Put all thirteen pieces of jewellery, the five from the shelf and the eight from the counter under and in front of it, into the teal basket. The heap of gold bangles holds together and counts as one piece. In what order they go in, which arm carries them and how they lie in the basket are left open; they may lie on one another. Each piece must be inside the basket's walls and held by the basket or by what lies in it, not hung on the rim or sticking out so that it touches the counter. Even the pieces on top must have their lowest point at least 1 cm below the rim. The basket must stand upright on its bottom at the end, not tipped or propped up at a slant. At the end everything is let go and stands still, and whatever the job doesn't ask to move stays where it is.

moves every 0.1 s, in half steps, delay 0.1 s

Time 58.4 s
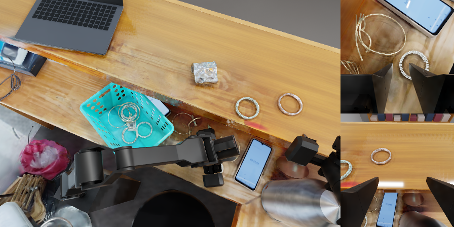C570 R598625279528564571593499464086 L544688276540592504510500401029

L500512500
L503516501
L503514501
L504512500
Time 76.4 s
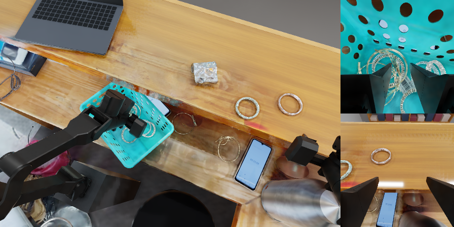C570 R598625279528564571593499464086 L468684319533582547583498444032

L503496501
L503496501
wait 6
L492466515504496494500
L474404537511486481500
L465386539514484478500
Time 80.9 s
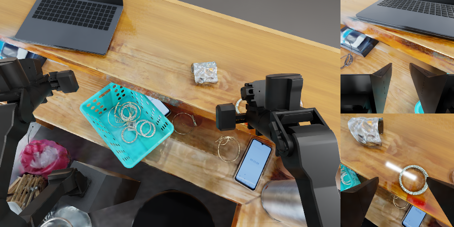C570 R553631305494581558599499512086 L410641336489561579599499514031

hold
hold
hold
R501504502496500500500
R498510505489502501500
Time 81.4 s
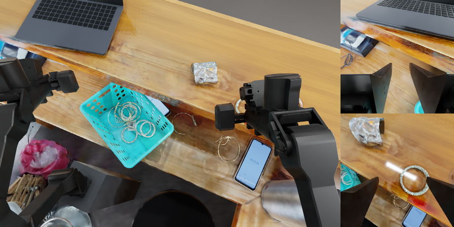C570 R553631305494581558599499512086 L410641336489561579599499514031

R498508505487504500500
R497506504491502500500
hold
hold
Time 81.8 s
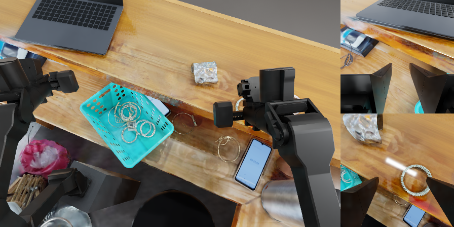C570 R552632305495585552599499510086 L410641336489561579599499514031

hold
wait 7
R502502499500500500460
R500502500500500500460
R500502500500500500460
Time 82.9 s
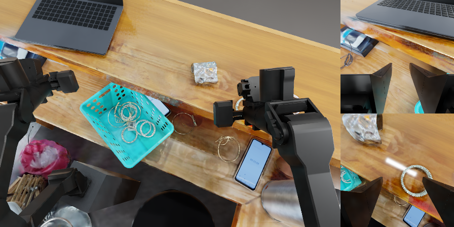C570 R553632306495585552599499510061 L410641336489561579599499514031

R502502499502500499481
hold
R500504500
hold
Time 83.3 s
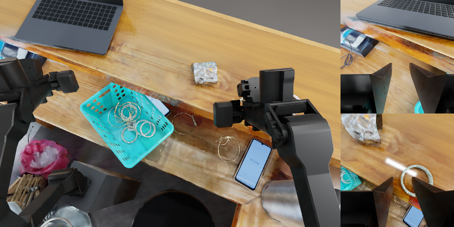C570 R553633306495585553599499510032 L410641336489561579599499514031

R500506500
R499510503
R500516504
R499514503
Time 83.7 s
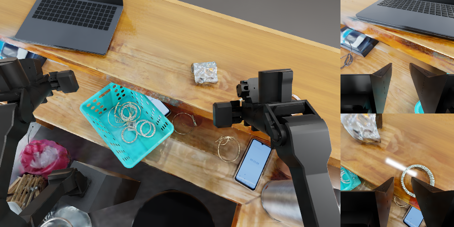C570 R552634306495585553599499510031 L410641336489561579599499514031

R499514503
R499512503
R499512503
R501510502
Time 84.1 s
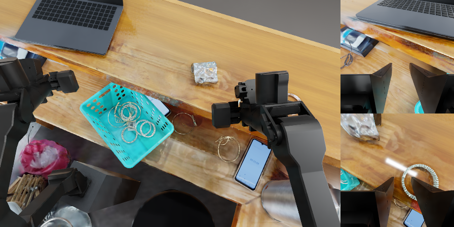C570 R552637307495585553599499510031 L410641336489561579599499514031

R501508502
R501510502
R498508501
R500502500500500500469
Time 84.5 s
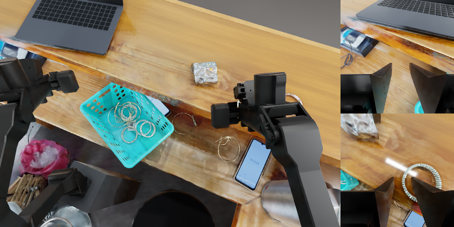C570 R552638307495585553599499511031 L410641336489561579599499514031

R500502500500500500469
R502502499500500500483
hold
hold
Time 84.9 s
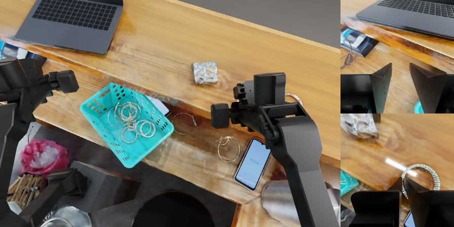C570 R552639307495585553599499510003 L410641336489561579599499514031

hold
R501490497
R498476496
R500470496
R498482496
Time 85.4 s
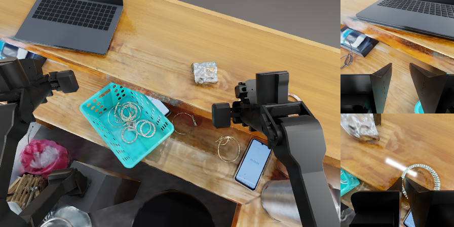C570 R552636306495585553599499510003 L410641336489561579599499514031

R499494498
hold
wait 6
R472498507501494502497
R398494514501476506497
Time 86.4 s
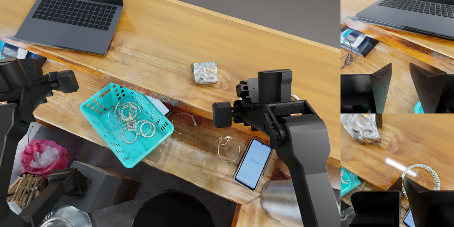C570 R552634306495585553599499511003 L410641336489561579599499514031

R304490512503452512497
R238492491502436517497
R223492460502434519497
R262494439501444515497
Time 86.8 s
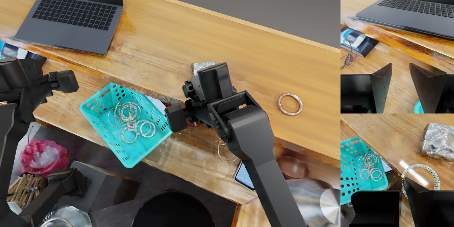C570 R512633306470582548590507543003 L410641336489561579599499514031

R342500445498464510497
R437498475500484504497
R489498496
hold
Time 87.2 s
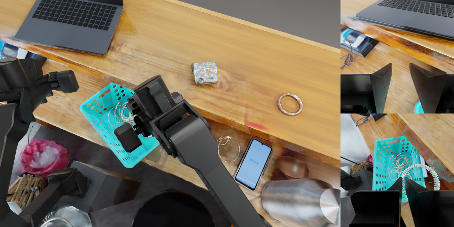C570 R485633298455580539578513562003 L410641336489561579599499514031

hold
hold
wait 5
R482526504495498503497
R434596510482490504497
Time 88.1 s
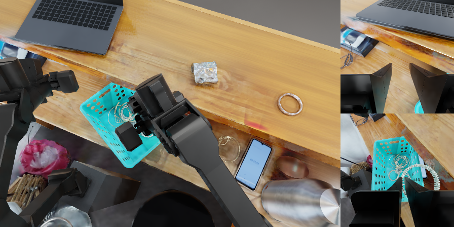C570 R484633298455580539578513562003 L410641336489561579599499514031

R388678507468480507497
R372728493457478507497
R390720475459480507497
R432652473473486504497
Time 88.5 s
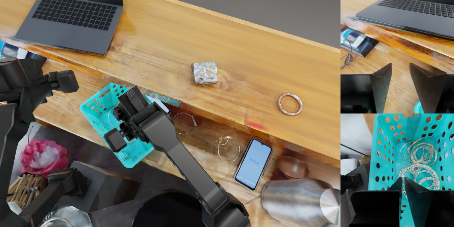C570 R465669297449585515569530565003 L410641336489561579599499514031

R471562485488494503497
R495510498
R501496502
hold
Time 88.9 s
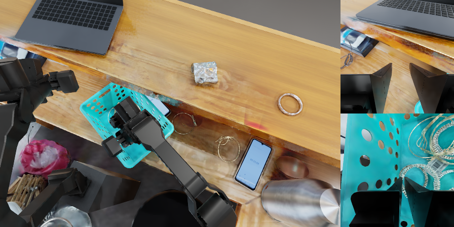C570 R459683294447585506566537565003 L410641336489561579599499514031

hold
hold
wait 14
R500498500500500500528
R501496502502500499528
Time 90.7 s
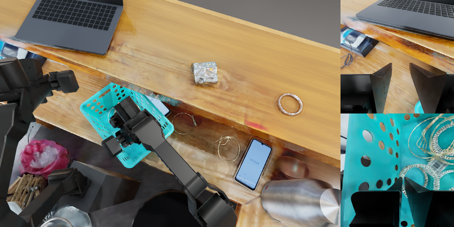C570 R459682294447585506566537565005 L410641336489561579599499514031

R501498502502500499523
hold
hold
hold
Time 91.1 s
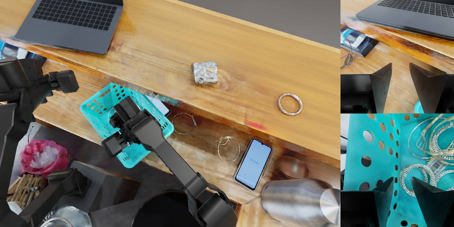C570 R459682294447585506567537565031 L410641336489561579599499514031

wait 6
R512474503501502502500
R545414510504510503500
R586352512508520503500
R613322503510526502500
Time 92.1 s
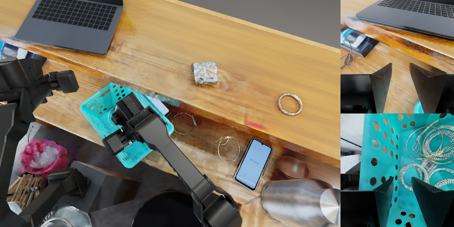C570 R464671295447584510569536563031 L410641336489561579599499514031

R610336489510524502500
R579392484507516501500
R534456492503508501500
R505496497
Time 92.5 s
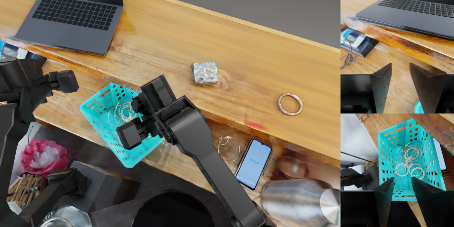C570 R482642295447582523576534555031 L410641336489561579599499514031

R500506500
hold
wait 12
R519494513504506498500
R574476542509520496500
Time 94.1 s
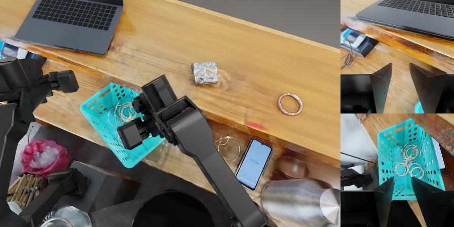C570 R483642295448582523577534554031 L410641336489561579599499514031

R647452576516540492500
R710434590525556488500
R749424575528566484500
R760422548524568482500
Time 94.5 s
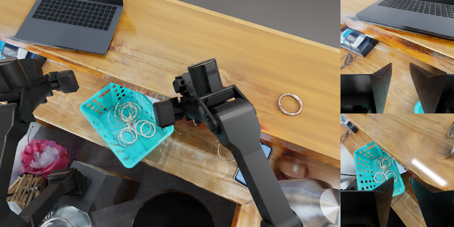C570 R514632310463581546592523533031 L410641336489561579599499514031

R744426518522564481500
R695440495516552483500
R620464487511532490500
R548484493505512496500
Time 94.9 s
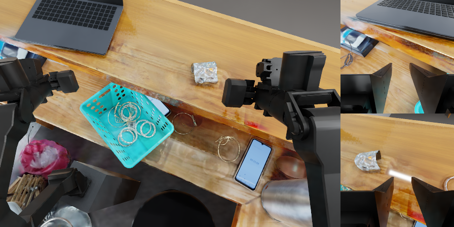C570 R558619314496575566599509496031 L410641336489561579599499514031

R508498498
hold
hold
hold
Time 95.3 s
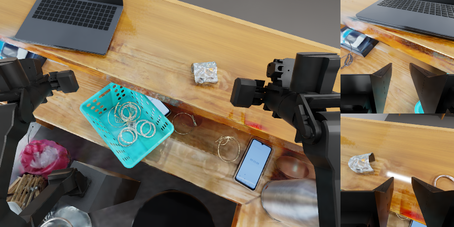C570 R561618313498574567599508494031 L410641336489561579599499514031

hold
R549532505489514496500
R638594500467538491500
R664608490463544491500
R593564491478524495500
R519514498496506497500
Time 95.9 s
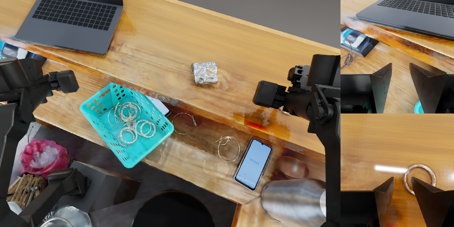C570 R585633312515585551596500472031 L410641336489561579599499514031

R494494501
hold
hold
hold
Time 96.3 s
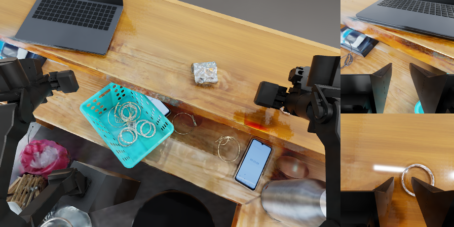C570 R585634312516585551596499471031 L410641336489561579599499514031

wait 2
R501508502
R502516504
R503514501
R501512502
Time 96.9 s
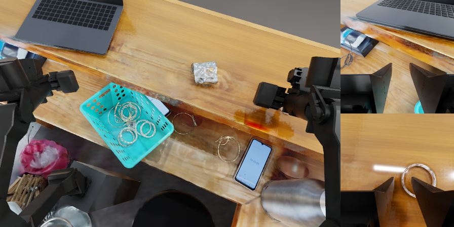C570 R585635313516585551596499471031 L410641336489561579599499514031

R501512502
R504512503
R503508501
R499506503
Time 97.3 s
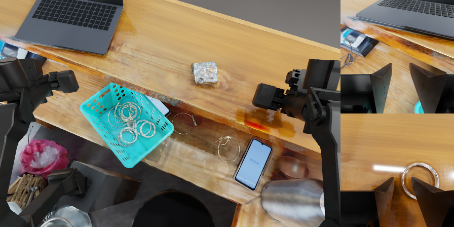C570 R585637313516585551596499471031 L410641336489561579599499514031

R501508502
R500504500
R500502500500500500469
R498500501500500500469
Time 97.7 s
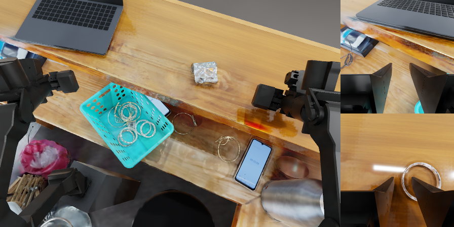C570 R585639313516585551596499471024 L410641336489561579599499514031

R498500501500500500484
hold
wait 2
R499488498
R497476495
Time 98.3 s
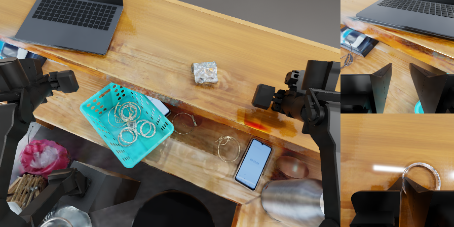C570 R585638313516585551596499471002 L410641336489561579599499514031

R499470494
R498484496
R500496500
hold
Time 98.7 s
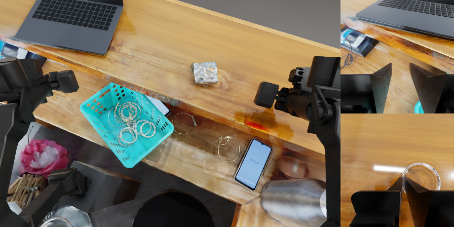C570 R585634312516585551596499471002 L410641336489561579599499514031

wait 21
R478498504502494504498
R419494512502478508498
R342490514503458516498
R277482503504440522498
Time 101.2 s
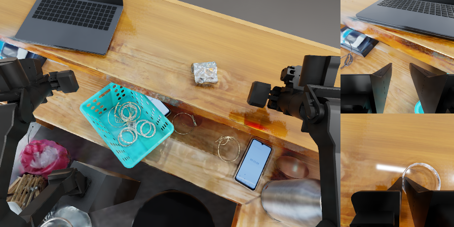C570 R575634314508585553598503480002 L410641336489561579599499514031

R240478476504430527498
R224474442502424528498
R238472413500426527498
R277472396498432523498
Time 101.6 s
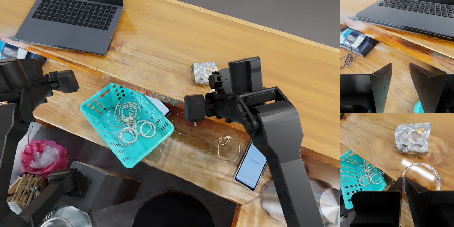C570 R523630307467582548594521528002 L410641336489561579599499514031

R333474403496446520498
R399482433497466512498
R462492472498488505498
R494500496
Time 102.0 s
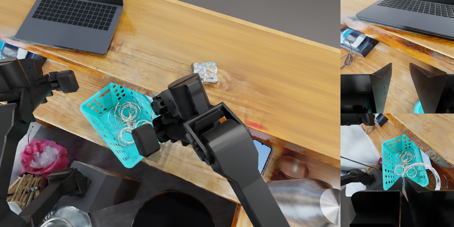C570 R493625290445577532577533555002 L410641336489561579599499514031

R501500502
hold
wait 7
R484520508499496498498
R443576530496488495498
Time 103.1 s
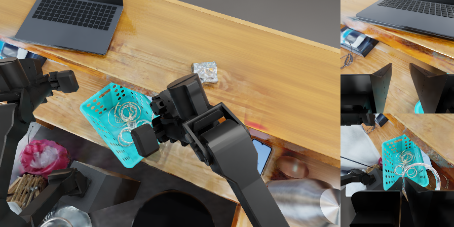C570 R493625291445577532577532555002 L410641336489561579599499514031

R393648545494480492498
R363706539490474489498
R365728519489474487498
R390706497492476488498
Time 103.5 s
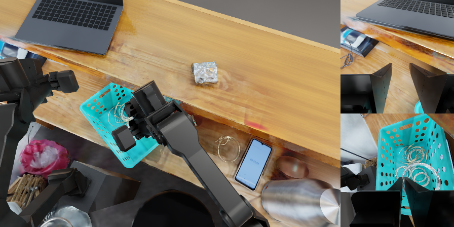C570 R472657297446582520571531563002 L410641336489561579599499514031

R431640491497484493498
R472556493499492498498
R496508502
R504498503
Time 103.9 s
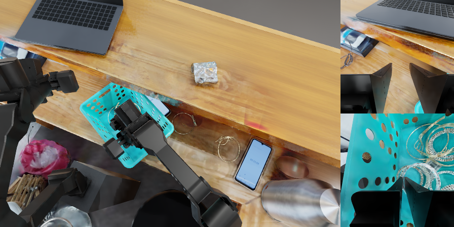C570 R461681295448585512566530569002 L410641336489561579599499514031

hold
hold
hold
hold
R499500498500500500529
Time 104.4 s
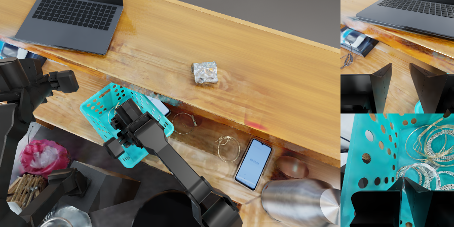C570 R461681295448584512566530569002 L410641336489561579599499514031

R500496500500500500529
R498496501500500500523
hold
hold
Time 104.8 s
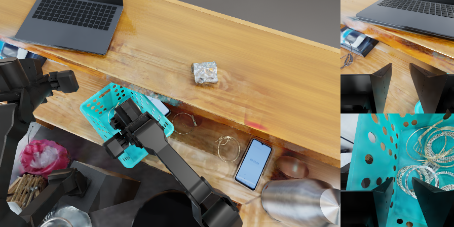C570 R461680295448584513565530569032 L410641336489561579599499514031

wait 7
R504496498
R509488496503500501500
R521478492504498500500
R527466487510496502500
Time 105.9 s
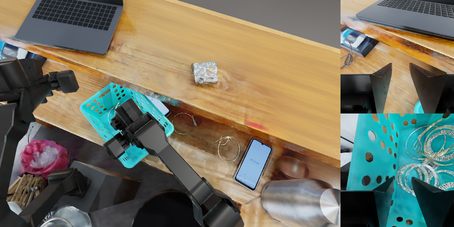C570 R462679294448584513565530569032 L410641336489561579599499514031

R539456484512496503500
R546452476514494502500
R554450470514492502500
R562452463517492503500
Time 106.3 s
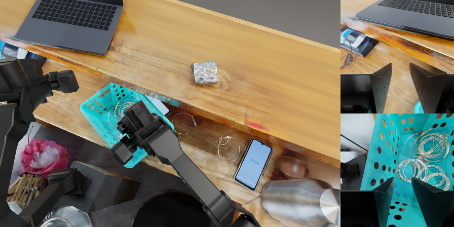C570 R470670291446582518562525574032 L410641336489561579599499514031

R565454455519494502500
R568462447519494502500
R572468443521492501500
R576478441521492501500
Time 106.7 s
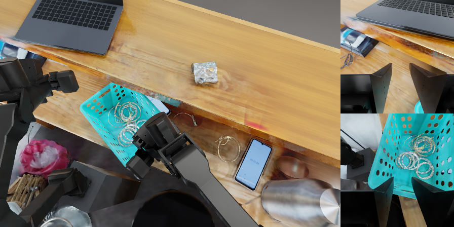C570 R483661282443578525558517580032 L410641336489561579599499514031

R572486441521494501500
R568496438519494502500
R564504440519494502500
R558510445518494500500
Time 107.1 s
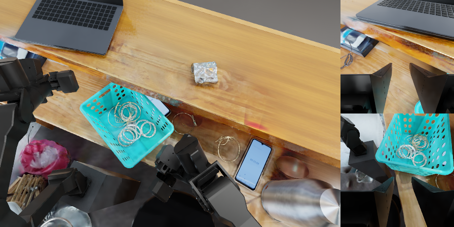C570 R497658270440573533554506584032 L410641336489561579599499514031

R549516450515496499500
R541518456513496500500
R534518464511496499500
R524514475508498498500
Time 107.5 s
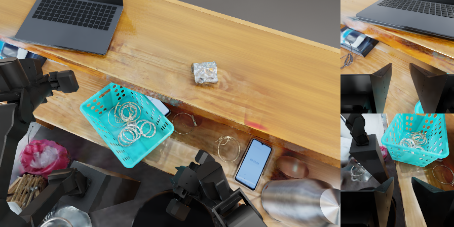C570 R507660261439569539552498586032 L410641336489561579599499514031

R513508485506498499500
R506504495
hold
hold
